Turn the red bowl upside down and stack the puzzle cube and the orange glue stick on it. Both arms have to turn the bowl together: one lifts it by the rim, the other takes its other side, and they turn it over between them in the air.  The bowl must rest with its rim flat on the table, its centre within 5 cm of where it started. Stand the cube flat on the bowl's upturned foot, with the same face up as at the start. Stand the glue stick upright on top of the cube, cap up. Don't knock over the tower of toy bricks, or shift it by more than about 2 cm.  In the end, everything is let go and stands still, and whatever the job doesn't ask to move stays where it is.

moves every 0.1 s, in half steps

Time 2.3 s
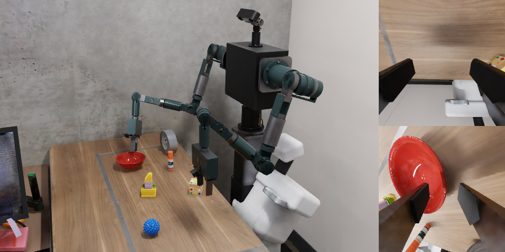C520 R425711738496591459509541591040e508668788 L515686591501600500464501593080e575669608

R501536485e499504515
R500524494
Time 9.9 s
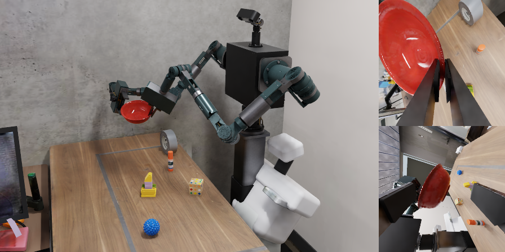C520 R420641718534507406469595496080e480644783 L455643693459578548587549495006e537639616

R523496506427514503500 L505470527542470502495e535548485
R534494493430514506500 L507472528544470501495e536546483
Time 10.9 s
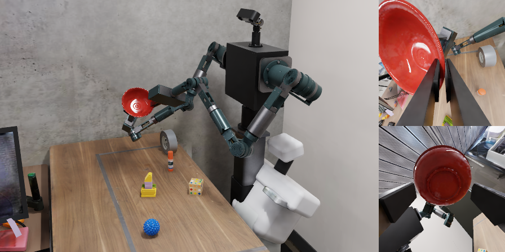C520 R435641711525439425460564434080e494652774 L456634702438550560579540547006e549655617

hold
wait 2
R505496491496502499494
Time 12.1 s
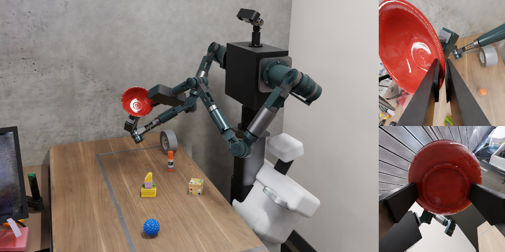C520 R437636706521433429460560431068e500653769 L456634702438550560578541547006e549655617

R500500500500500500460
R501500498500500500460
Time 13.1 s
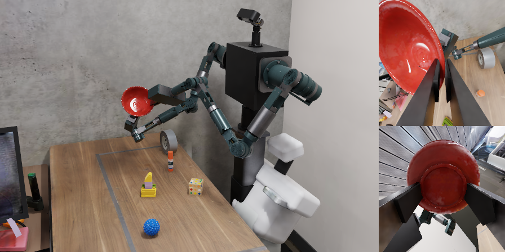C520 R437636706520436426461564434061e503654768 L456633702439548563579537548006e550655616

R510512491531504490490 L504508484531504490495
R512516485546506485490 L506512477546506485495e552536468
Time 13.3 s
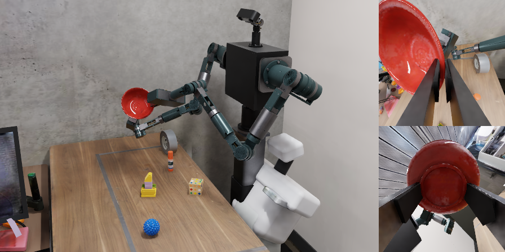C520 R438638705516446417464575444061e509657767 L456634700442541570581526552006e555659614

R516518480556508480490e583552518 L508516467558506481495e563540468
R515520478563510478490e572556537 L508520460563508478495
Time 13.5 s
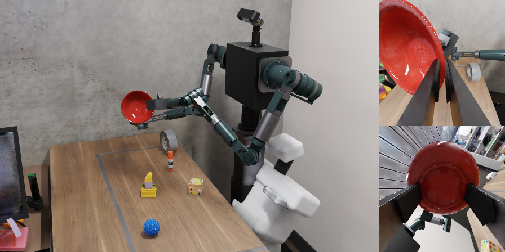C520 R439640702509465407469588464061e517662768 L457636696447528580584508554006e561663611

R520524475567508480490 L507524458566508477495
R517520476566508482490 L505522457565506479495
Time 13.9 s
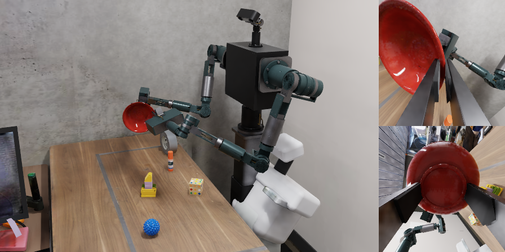C520 R442644697501514401485598513061e520665773 L459641687453494588585468543006e574671616

R511514470566508482490e435504551 L504526459565508479495
R514518469567506480490 L502526458568508478495
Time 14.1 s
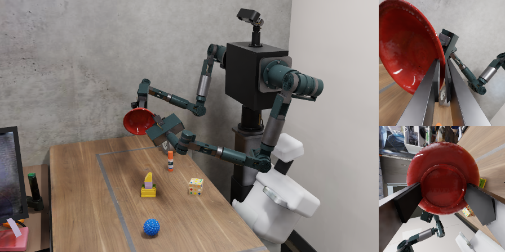C520 R443646693501538407494592538061e513664776 L459644683455476586582452530006e577674622

R510514467566506482490 L502528458568506478495
R509512465566506482490e402430488 L502530458568508478495e511508540
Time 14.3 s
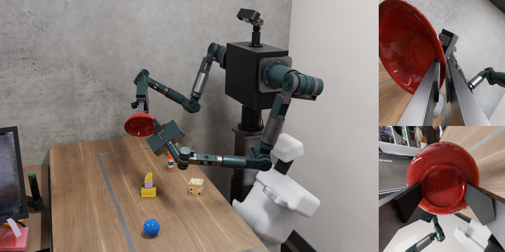C520 R444648690502560420503580560061e504658774 L460647679454458578578439514006e578675628

R509512465559506483490e406424489 L503528463560506481495e506504525
R507514470552506485490 L503528467554506481495
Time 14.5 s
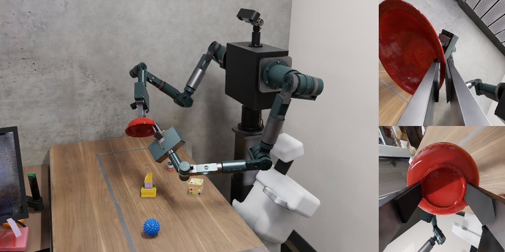C520 R444650686505575434509565575061e495650773 L460650675452445569574433498006e578675631

R504506478536504490490 L501518479536504488540
R504500484522502493490 L500510487522502493540
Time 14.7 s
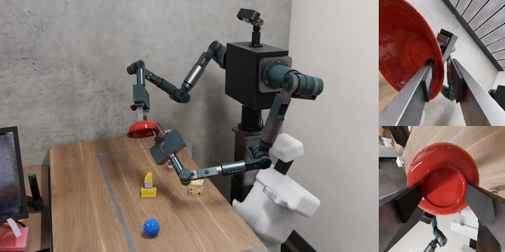C520 R446652684508582443513555582061e491644770 L461650674452439563572432489033e578675633

R501500492510500497490e471476511 L503506492510502497540e501500479
R499496496e471492526 L502506494503502499535e502500467
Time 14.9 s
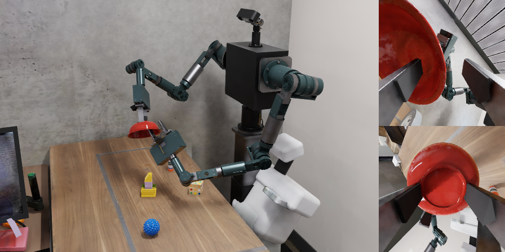C520 R446651683509583445513554583061e489642770 L461651672452437561572432486066e578675631

R496502505 L516524478496502499523
R497500503 L530532460494500500505
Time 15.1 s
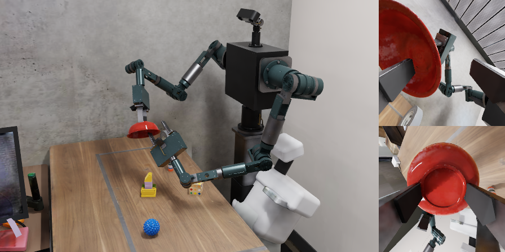C520 R446652684509584446513553584061e488642772 L463653670452438562572432487080e580675628

R489520519508494503490 L542540430482500502500
R478540537515488505490e469490533 L553542409471500502500
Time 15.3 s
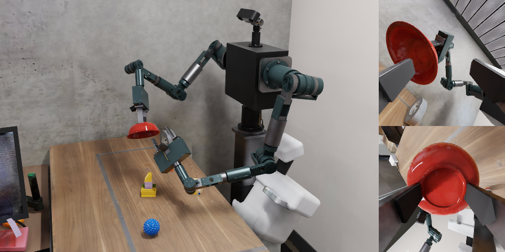C520 R445654686509585449509550586061e486642774 L468657662453443567573432493080e584676621

R461584565526480510490e461492549 L553534400463500503500
R447620587537472516490 L551524401458502504500
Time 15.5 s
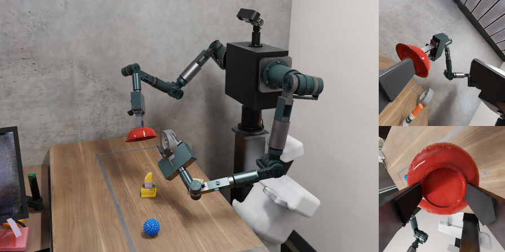C520 R440665693510591459499541591061e482641779 L474661652454452575573432502080e589675611

R444640595539472514490 L547520400456502505500
R444646595539472514490 L547520400456500505500
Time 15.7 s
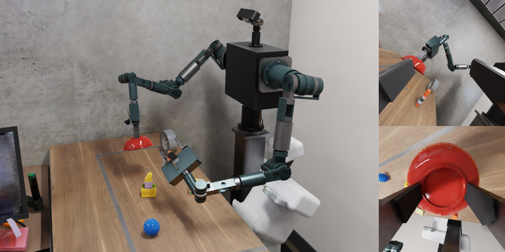C520 R434680703508596474487527595061e480641783 L479663641455464582575435513080e593673601

R449646594538470514490 L545518406458500504500e534476429
R450642590538472514490 L544518410461502503500e528474440
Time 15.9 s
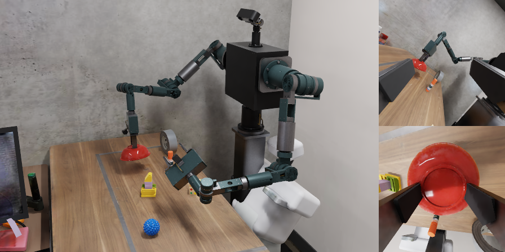C520 R429696712504599488475512596061e479641786 L484665631456477587576439522080e596670594

R463614567528480510490 L530512434473500503500
R478584543518486504490 L520506458482500502500
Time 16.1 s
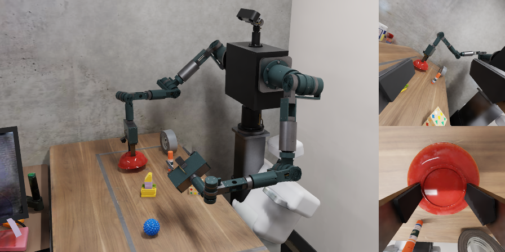C520 R425707719501600498468502595061e479641787 L487666625456484588576441527080e598668590

R489550519508494503490 L511504483491500501500
R498528506e508510495 L502500494
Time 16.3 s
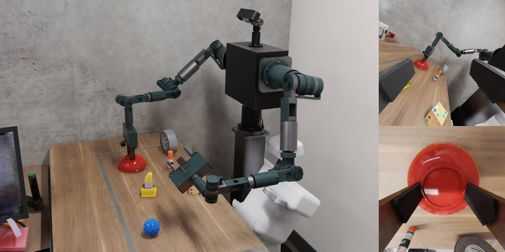C520 R424711720500600500466500594061e479642786 L488666623456486589577443529080e598667588

R500516500
R502510501
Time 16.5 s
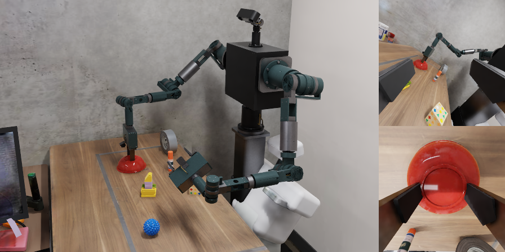C520 R424712720500600500466500594061e480642786 L488666623456486589577443529080e598667588

R501506503
hold
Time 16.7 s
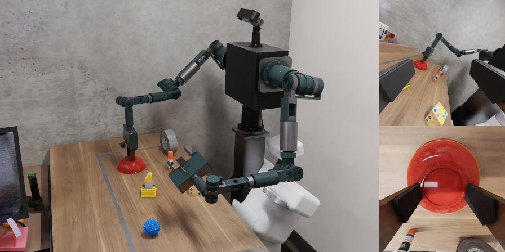C520 R424712720500600500466500594061e480642786 L488666623456486589577443529080e598667588

hold
hold
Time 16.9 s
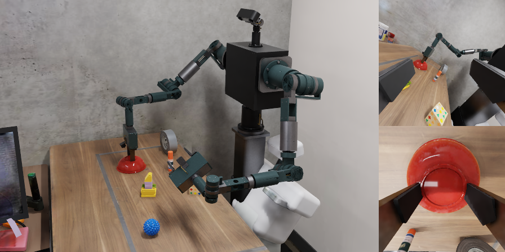C520 R424713720500600500466500594061e480642786 L488666623456486589577443529080e598667588

R499500502500500500519
R499500502500500500519
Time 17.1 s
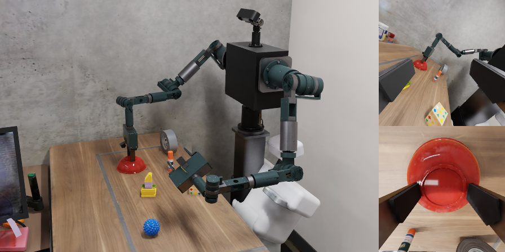C520 R424713720500600500466500594073e480643786 L488666623456486589577443529080e598667588

R500502500500500500513
hold
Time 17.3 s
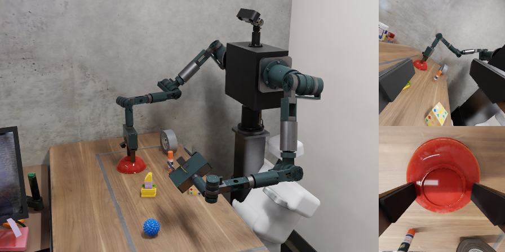C520 R424713720500600500466500594079e480643786 L488666623456486589577443529080e598667588

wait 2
R500498500
hold
R506482496500498500500
R512464491497496501500
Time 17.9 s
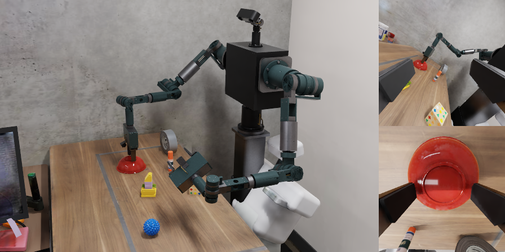C520 R425710720500600500465500594079e480643786 L488666623456486589577443529080e598667588

R536436471493488506500
R561416454490480509500
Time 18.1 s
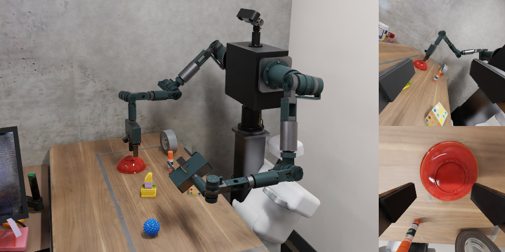C520 R430702716498600497460502592079e481644787 L488666623456486589577443529080e598667588

R584430439487472512500
R593448432486470514500
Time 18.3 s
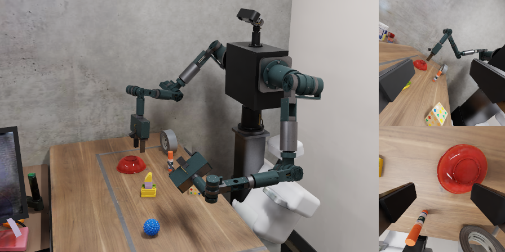C520 R439695709493599491451504587079e483647788 L488666623456486589577443529080e598667588

R600474430487468512500
R601492428485468512500
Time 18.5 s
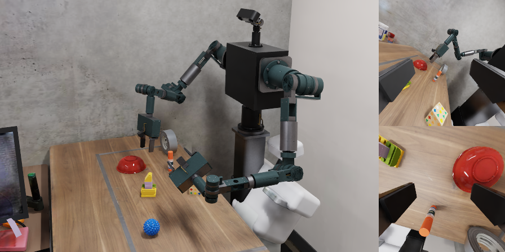C520 R449693702490598485441506580079e487651787 L488666623456486589577443529080e598667588

R600502430485468512500e546538491
R600502430484468513500e545534489
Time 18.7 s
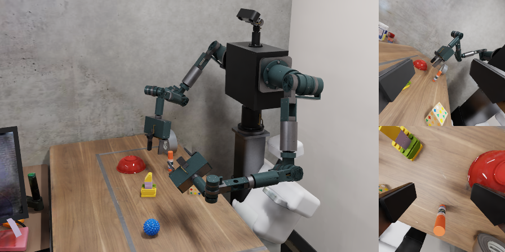C520 R460693694487597478431508572079e491654787 L488666623456486589577443529080e598667588

R603500429484468513500
R602500431487468512500
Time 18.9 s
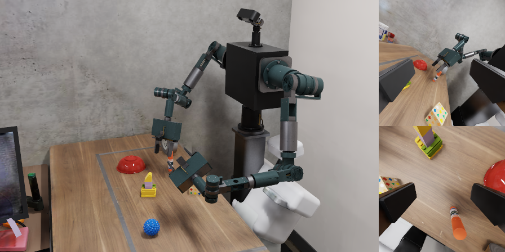C520 R470693686485595471423508563079e495657785 L488666623456486589577443529080e598667588

R603500429487468512500
R603500429486468514500
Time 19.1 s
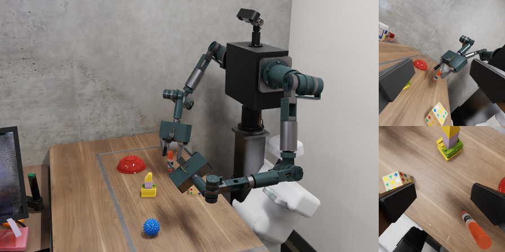C520 R481693679484592465416506554079e498658784 L488666623456486589577443529080e598667588

R603504429485468512500
R602506431485468512500
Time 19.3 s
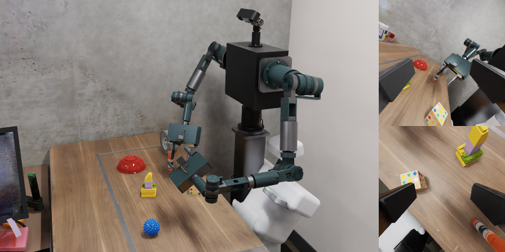C520 R491693671485589457410505543079e502660782 L488666623456486589577443529080e598667588

R598526436487470512500
R595544439487472512500
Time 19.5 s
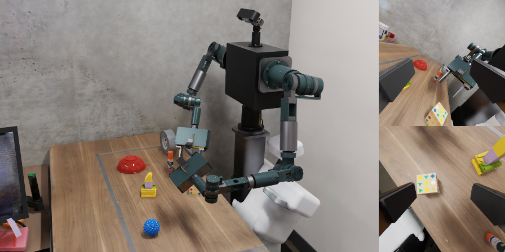C520 R501696663485586451405502532079e505661781 L488666623456486589577443529080e598667588

R568542459493480508500
R542532477497488503500e504500495
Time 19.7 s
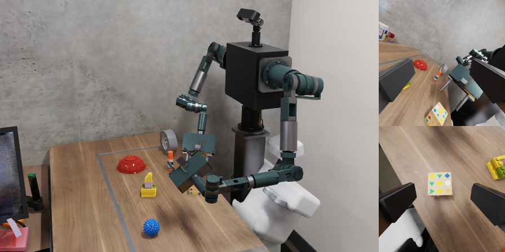C520 R508700660487584448403501526079e507662780 L488666623456486589577443529080e598667588

R517516487e494496498
R503504499
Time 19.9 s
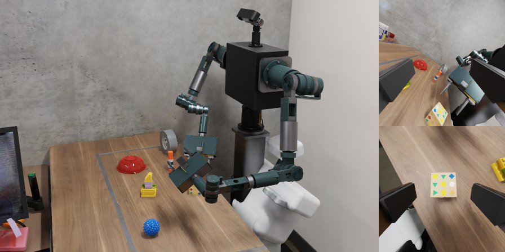C520 R509702659487584447403500525079e507662780 L488666623456486589577443529080e598667588

hold
hold
R499512497
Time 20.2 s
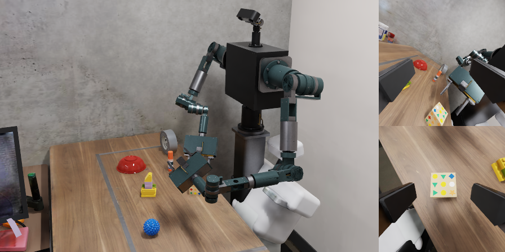C520 R509702659487584447403500525079e507662780 L488666623456486589577443529080e598667588

R498526495
R496548488500498500500
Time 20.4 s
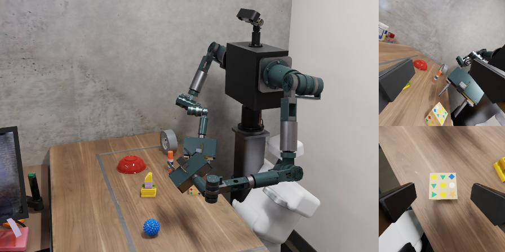C520 R508705658487584447403501525079e508662780 L488666623456486589577443529080e598667588

R494566481
R494568481
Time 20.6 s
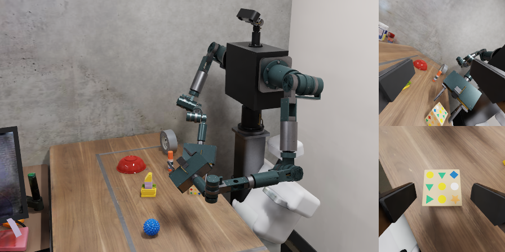C520 R507712655487584447403501524079e509662779 L488666623456486589577443529080e598667588

R497560480
R498540487
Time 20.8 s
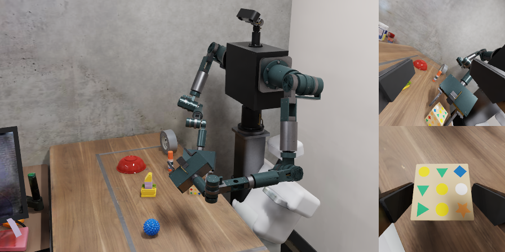C520 R507718653487584447403501524079e511662778 L488666623456486589577443529080e598667588

R500522494
R501508498500500500460
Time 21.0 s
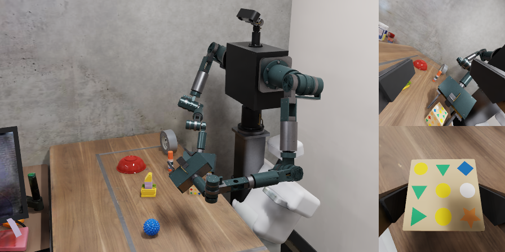C520 R507720653487584447403501524069e511662778 L488666623456486589577443529080e598667588

R500502500500500500460e492496499
R500500500500500500460e492496499
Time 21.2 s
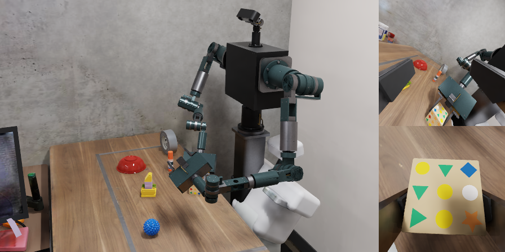C520 R508720653487584447403501524056e511662777 L488666623456486589577443529080e598667588

R500500500499500502460
R500500500500500500460
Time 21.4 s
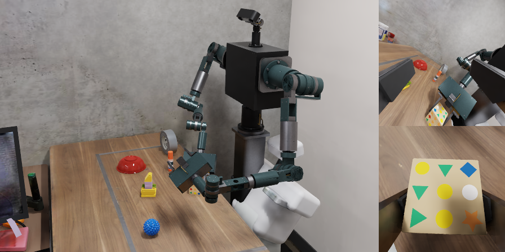C520 R508720653487584447403500524056e510662777 L488666623456486589577443529080e598667588

R500500500500500500460
hold
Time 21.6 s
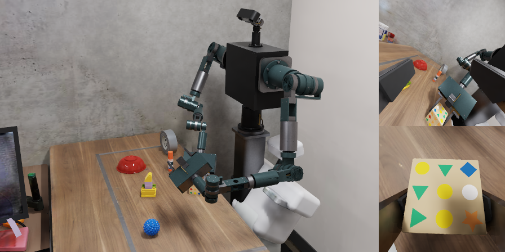C520 R508720653487584447403500524056e510662777 L488666623456486589577443529080e598667588

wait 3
R500492500
R500482500
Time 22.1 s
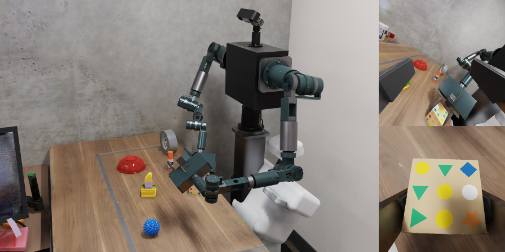C520 R508719653487584447403500524056e510662778 L488666623456486589577443529080e598667588

R483464513500502500490
R465448526500506500490
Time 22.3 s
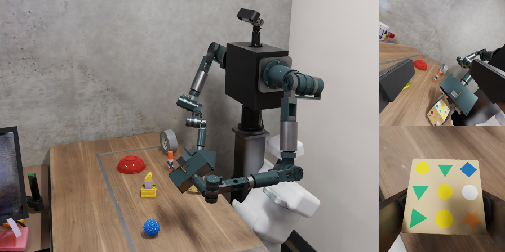C520 R506715655487584448403500525056e508662779 L488666623456486589577443529080e598667588

R435456549500514500490
R415468565500518500490
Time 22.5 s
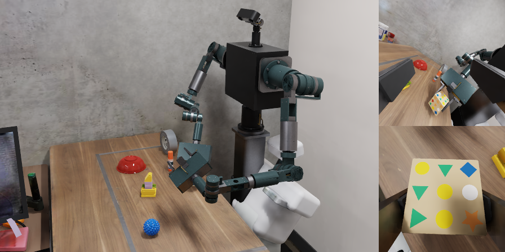C520 R499711661484584448405500530056e504662783 L488666623456486589577443529080e598667588

R403478573499520502490
R400482574499520502490
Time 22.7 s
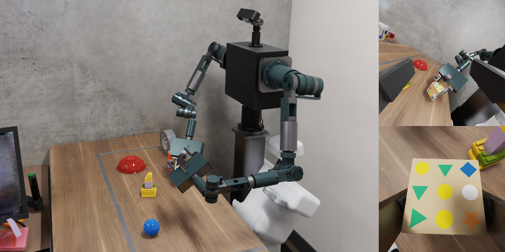C520 R488709668480584450407500537056e500662790 L488666623456486589577443529080e598667588

R402484577500520500490
R399484578500522500490
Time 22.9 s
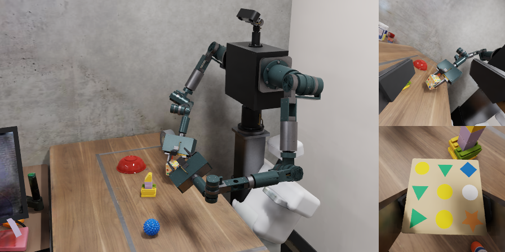C520 R478707676476584451410500544056e497662797 L488666623456486589577443529080e598667588

R400484576499522502490
R402484577499520502490
